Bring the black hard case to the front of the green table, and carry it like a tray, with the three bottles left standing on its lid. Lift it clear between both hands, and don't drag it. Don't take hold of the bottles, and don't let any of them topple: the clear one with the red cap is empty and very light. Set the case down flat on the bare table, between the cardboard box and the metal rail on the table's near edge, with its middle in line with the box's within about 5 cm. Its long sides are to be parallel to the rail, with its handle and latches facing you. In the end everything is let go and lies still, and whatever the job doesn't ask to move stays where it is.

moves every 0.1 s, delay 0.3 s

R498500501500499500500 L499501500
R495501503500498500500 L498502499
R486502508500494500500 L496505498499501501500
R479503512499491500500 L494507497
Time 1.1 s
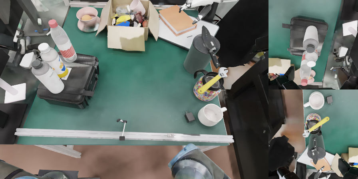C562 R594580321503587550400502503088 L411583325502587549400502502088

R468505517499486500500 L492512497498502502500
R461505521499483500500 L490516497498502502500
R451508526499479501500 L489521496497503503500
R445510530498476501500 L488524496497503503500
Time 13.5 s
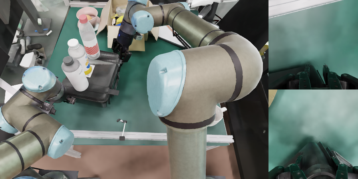C562 R481666377466588466553488416060 L424669325483596524408476530030

R507497499 L515498505
R507497498 L515498504
R509497498 L516498504
R513498498 L521499504
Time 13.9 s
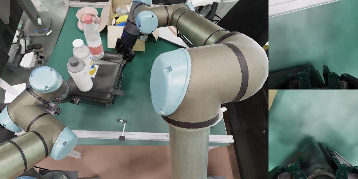C562 R486667377466588466553488416060 L428669325483596524408476530030

R507497499 L515498504
R507497499 L515498504
R509497499 L516498504
R513498499 L521499505
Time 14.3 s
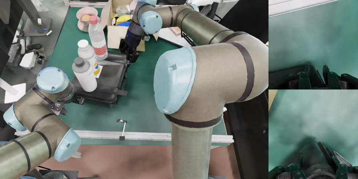C562 R491668377466588466554489416060 L433670325483596524408476530030

R508497498 L515498504
R505497498 L512498504
R503496498 L511497504
R504497496500503501500 L507497507501503499500
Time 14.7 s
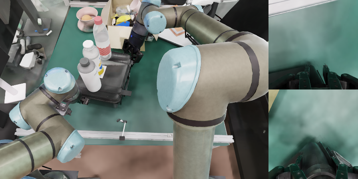C562 R495668377466588466554489416060 L437670325483596524408476530030

R503496493500506501500 L501497511501506499500
R502496490500508501500 L497497513501509499500
R502495491500508501500 L498497513501509498500
R501496490500508501500 L499496513501508498500
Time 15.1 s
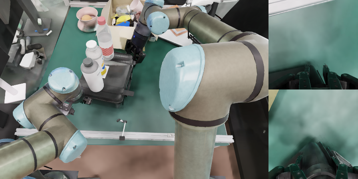C562 R498668376465588467551488415060 L438671326483596524409476533030

R501496490500508501500 L499496514502508498500
R501496490501508501500 L499496514502508499500
R500495490500508501500 L500496514502509498500
R499495490500508501500 L499497513501509498500
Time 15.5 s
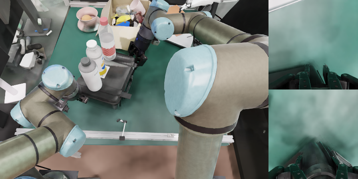C562 R500668373462588471542488410060 L435671329486596525413476542030

R499495491500508502500 L500496515501509498500
R499496490501508502500 L501496515501508498500
R499496490500508502500 L502496515501508498500
R499495490500508501500 L502497514501509498500
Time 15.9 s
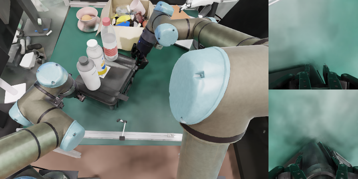C562 R502668370459588475532489406060 L433671333489596527418476552030

R499495490500508501500 L502496515501509498500
R498495490501508501500 L502496514501509498500
R498495490501508502500 L502496514501509498500
R498495490500508502500 L502497514501509498500
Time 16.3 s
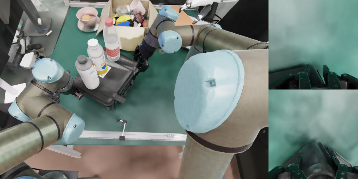C562 R503668366457588480522488403060 L431671337492596528424476560031

R498495491500508502500 L503497515501509498500
R497495491500508501500 L503497515501509498500
R497495490501508501500 L504496515501509498500
R497495490501508502500 L504496514501509498500
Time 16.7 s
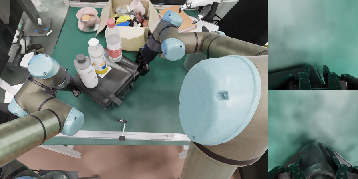C562 R505668363455588484512488401060 L430671341495596528430476567031

R497495490501508502500 L505497514501509498500
R496495491501508502500 L504497514501509498500
R496495491501508501500 L505497514501508498500
R496495495501505502500 L505497510501506498500
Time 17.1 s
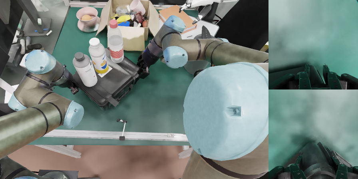C562 R505669359454588489501489401060 L429670345498596529438476574031

R496494496500505502500 L506497509501505498500
R496494496501504502500 L506497509501506498500
R496495494501505501500 L506497510501506498500
R498495497501503501500 L508498507501504498500
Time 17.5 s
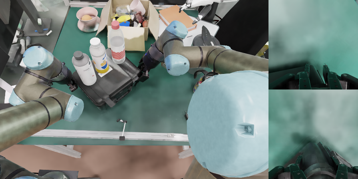C562 R506669356453588493494489401060 L428670348500596529443476579031

R500495499 L510498504
R500495501 L510498502
R501495501 L510498502
R500496501 L510498502
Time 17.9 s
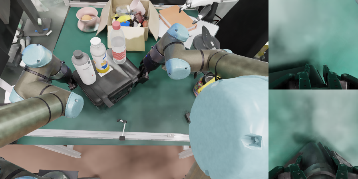C562 R506668355453588495489488401060 L429670350502596529446476581031

R501496501 L510498502
R501496501 L510498502
R501495501 L509498502
R499495501 L508498502
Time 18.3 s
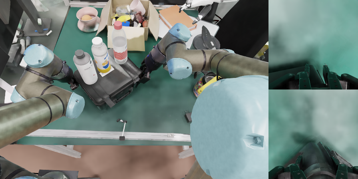C562 R508668355453588495489488401060 L430670350502596529446476581031

R498495501 L507498502
R499496501 L508498502
R500496501 L508498502
R499496501 L508498502
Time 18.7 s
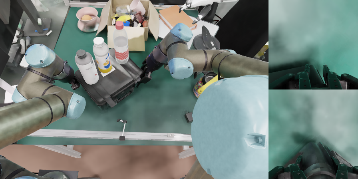C562 R509668355453588495489488401060 L431670350502596529446476581031

R499495501 L508498502
R499495501 L508498502
R500495501 L508498502
R499496501 L508498501
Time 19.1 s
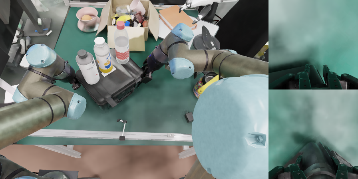C562 R510668355453588495489488401060 L432670350502596529446476581031

R500496501 L508498501
R499496501 L508498501
R500496501 L508498501
R498496501 L507498502
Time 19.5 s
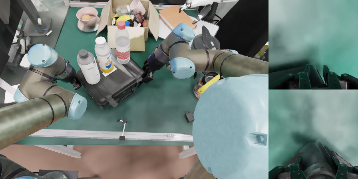C562 R511668355453588495489488401060 L433670350502596529446476581031

R498496501 L506498502
R497496501 L505498502
R497495501 L505498501
R497495501 L505498501
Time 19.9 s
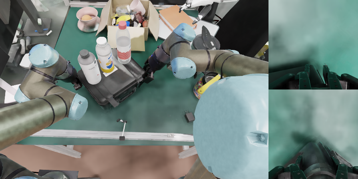C562 R512668355453588495489488401060 L434670350502596529447476581031

R496496501 L505498502
R496496501 L505498502
R496496501 L505498502
R496496501 L505498501
R496496501 L505498501
R496496501 L505498501
R496496501 L505498502
R496496501 L505498502
R496496501 L505498501
R496496501 L505498501
R498496501 L507498502
R500496501 L509498502
R504496501 L513498502
R506496502 L515498503
R508496502 L517499503
R509496502 L518499503
R508496502 L517498503
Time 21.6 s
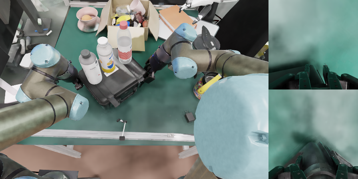C562 R514668355453588495489488401060 L436670351502596529447476581031

R506496502 L515498503
R502497498501502501500 L510498507500504499500
R499496494501505501500 L508498510500507499500
R497496491501508501500 L506497513500509499500
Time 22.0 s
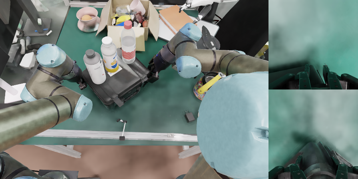C562 R518668355453588495489488401060 L440670351502596529447476581031

R496495491501508501500 L506498513501509498500
R496495492501508502500 L507498513501509498500
R495495492501508502500 L507498513500509498500
R495496492501508502500 L507498513500509499500
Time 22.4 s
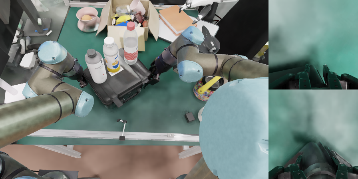C562 R518669352453588499480488403060 L441670354504596529454476585031

R494495492501508501500 L507498512500509498500
R494495492502508501500 L508499512500509498500
R494495492502508501500 L508498512500509498500
R494495492502508501500 L509499512500510498500
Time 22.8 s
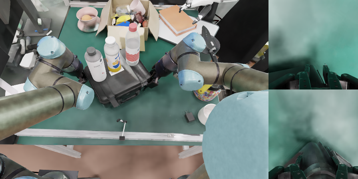C562 R518669348452588504471488405060 L441670359507596528463476590031

R494495493501507501500 L509498511500510498500
R494495493501508501500 L510499511500509498500
R493495493501508501500 L510499511500509499500
R493494493502508501500 L510499511500509499500
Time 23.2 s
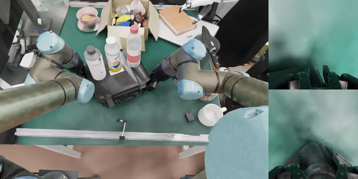C562 R517669345454588509460489409060 L442670363510596527473476593031

R493494494502507501500 L510499511500509498500
R493494494502507501500 L510499510499509498500
R492494493502508501500 L510500510499509498500
R493494494502508501500 L511499510500510499500
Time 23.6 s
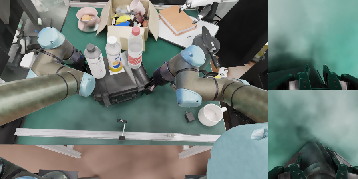C562 R516669341455588514451489414060 L443670368513596526482476595031

R493495494502508501500 L511500509500509498500
R492494495502507501500 L511499509500509498500
R492494494502508501500 L512500508499509498500
R492494495502508501500 L512499509499510499500
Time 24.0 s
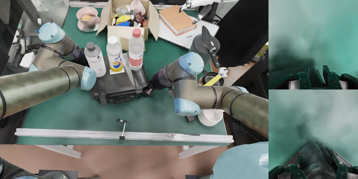C562 R515669338457588519442489419060 L445670372515596525493476597031

R492494495502508501500 L512500508499510499500
R492493496502507501500 L512500508500509498500
R492493496502507501500 L512501507500509498500
R494493499502505501500 L510500505499506498500
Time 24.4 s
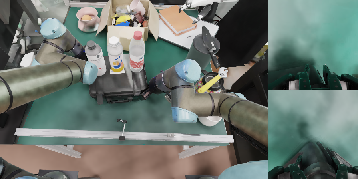C562 R513669334459588523434489426060 L447670375518596523503477597031

R494494500502504501500 L510500504499506499500
R494494500502504501500 L510500504499506499500
R493494499502505501500 L510500504500506499500
R497494501502503501500 L511500502499504498500
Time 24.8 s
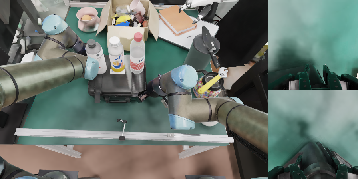C562 R511669332461588526429489431060 L449670378520596521510477597031

R501494504 L511501499
R503494505 L510501499
R502494504 L510501498
R502494504 L510501498
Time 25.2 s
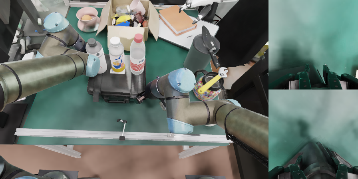C562 R511669331462588528425489434060 L451670380521596520515477596031

R503495504 L511501499
R503495505 L511501499
R502495505 L509501499
R501495504 L508501499
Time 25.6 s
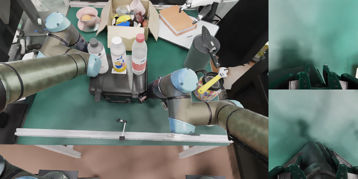C562 R512669331462588528426489434060 L452670380521596520515477596031

R501495504 L508502499
R501495504 L509502499
R501495504 L508501499
R500496504 L508501499
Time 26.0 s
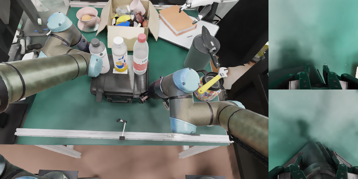C562 R514670331462588528426489434060 L454671380521596520515477596031

R500496504 L508501499
R500496504 L507501499
R500496504 L507501499
R500496505 L507502499
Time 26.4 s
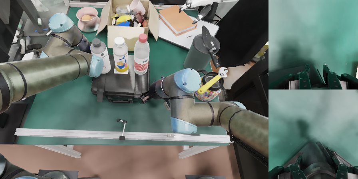C562 R515670331462588528425489434060 L455671380521596520515477596031

R500497505 L507502499
R499497505 L507502499
R499497504 L507502499
R499497504 L507503499
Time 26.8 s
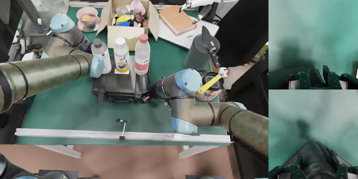C562 R516670331462588528425489434060 L455672380521596520515477596031

R500497504 L507502499
R499496504 L506501499
R498495504 L506500498
R498495504 L505500498
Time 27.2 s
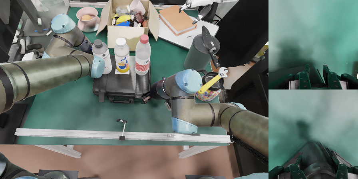C562 R516671331462588528425489434060 L456672380521596520515477596031

R498495504 L505500498
R498495504 L505500498
R498495504 L505500498
R498495504 L505500498
R498495504 L505500498
R498495504 L505500498
R498495504 L505500498
R498495504 L505500498
R498495504 L505500498
R498495504 L505500498
R498495504 L505500498
R498496504 L504502499500500500500
R499496503500500500500 L504504499
R500497502 L503504500
R501497502 L502503500
R502496502 L500501502
R503496501 L498500503
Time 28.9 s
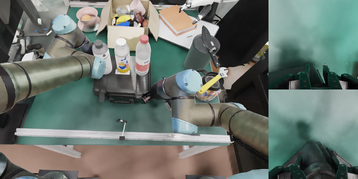C562 R516672331462589526425488435060 L456673380521596520515477596030

R505496498 L497499504
R506497497 L495499504
R507495495 L494496504
R508493495 L492493504
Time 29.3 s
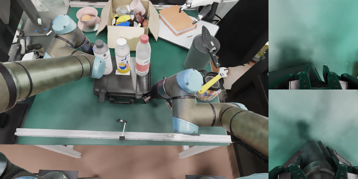C562 R517671331462588527426488434060 L456673381521596520515477596030

R512482491 L490481502
R515473489 L489470501
R517461487 L489459497
R516456488 L490456494
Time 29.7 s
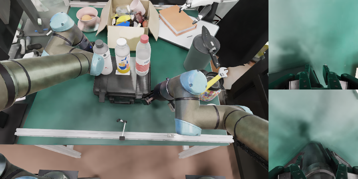C562 R520668329462588527426488434060 L453671382521596519515477596030

R515450490501500500528 L491452490500500500540
R515450492501500500528 L492453489500500500540
R513454493501500500527 L493457489500500500540
R512457495501500500514 L494461490500500500540
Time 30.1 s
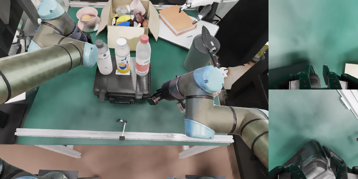C562 R525653324462588527426488434060 L450655380521596519515477596031

R508470497 L496473493500500500533
R506479499 L498481495500500499521
R502492499 L499493498500500499509
R501495500 L499496499
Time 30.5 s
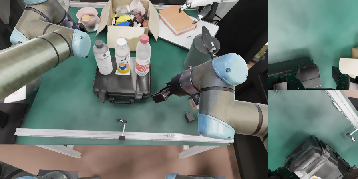C562 R529638321462588528426488434087 L447641377521596519515477596079

R501498501
hold
hold
hold
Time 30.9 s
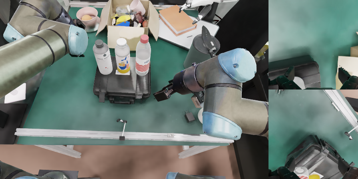C562 R530637321462588528426488434087 L447639376522596519515477596088

hold
hold
hold
hold
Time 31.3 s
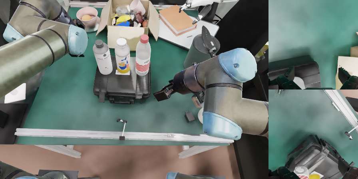C562 R530636321462588528426489434087 L447639376522596519515477596088

hold
hold
hold
hold
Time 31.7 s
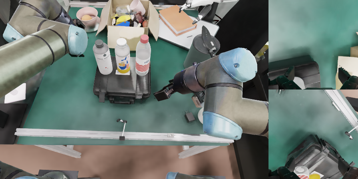C562 R530636321462588528426489434087 L447639376522596519515477596088

hold
hold
hold
hold
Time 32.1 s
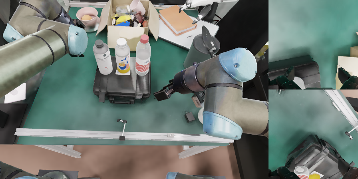C562 R530636321462588528426489434087 L447639376522596519515477596088

done
